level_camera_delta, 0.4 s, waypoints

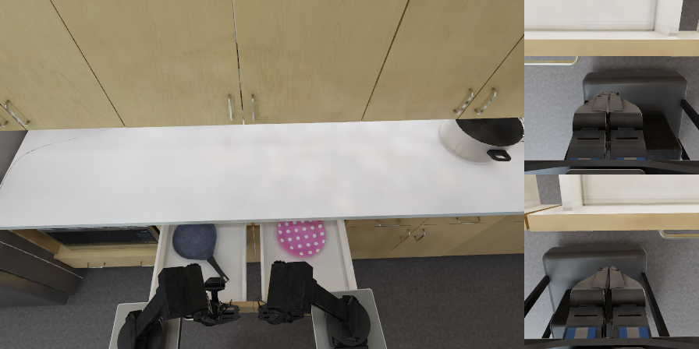R 54 1176 147, -1 99 14, 100 1 4, 0. L -162 1174 144, -1 99 14, 100 1 3, 0. Camera 1179, -1 84 54, 100 1 0

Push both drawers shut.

R504512499498499499500 L500500500
